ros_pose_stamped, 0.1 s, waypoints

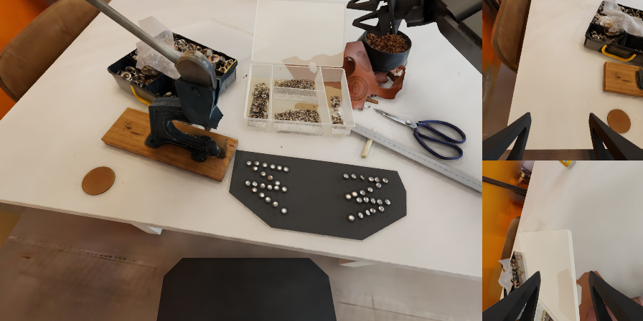R 785 -254 113, 57 68 -46, 13 -63 -77, 53. L 410 450 179, 73 -13 -67, -17 -99 1, 64. Base. Camera 218 23 383, 50 0 -87, 0 -100 0
right_pose: {position: {x: 0.7850, y: -0.2545, z: 0.1126}, orientation: {x: -0.851, y: 0.073, z: -0.299, w: 0.426}}
right_gripper: {position: 0.0528}
left_pose: {position: {x: 0.4095, y: 0.4504, z: 0.1793}, orientation: {x: 0.912, y: -0.075, z: 0.402, w: 0.038}}
left_gripper: {position: 0.0641}
base: {forward: 0.0000, left: 0.0000, turn_left: 0.000}

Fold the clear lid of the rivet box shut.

right_pose: {position: {x: 0.7848, y: -0.2543, z: 0.1116}, orientation: {x: -0.852, y: 0.071, z: -0.297, w: 0.424}}
right_gripper: {position: 0.0543}
left_pose: {position: {x: 0.4095, y: 0.4504, z: 0.1794}, orientation: {x: 0.911, y: -0.074, z: 0.405, w: 0.036}}
base: {forward: 0.0170, left: -0.0010, turn_left: 0.001}
